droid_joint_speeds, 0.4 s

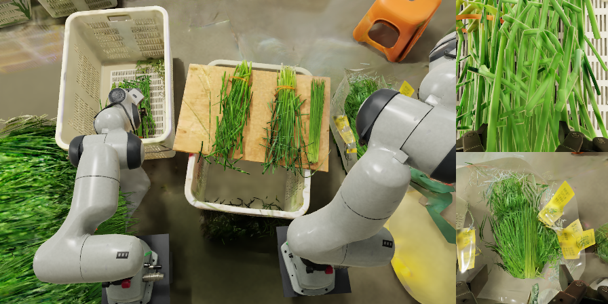R joints -10 24 -41 -109 32 130 -68, 463 -765 538, 20 0 -98, -1 -100 0, 87. L joints 0 94 9 -59 -16 164 12, 698 400 46, 21 6 -98, 3 -100 -6, 75. Camera -27 -32 1526, 32 -2 -95, -7 -100 0

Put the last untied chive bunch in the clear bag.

[0.00, 0.00, 0.00, 0.00, 0.00, 0.00, 0.00, 0.02, 0.00, 0.00, 0.00, 0.00, -0.01, 0.00, 0.00, 0.14]
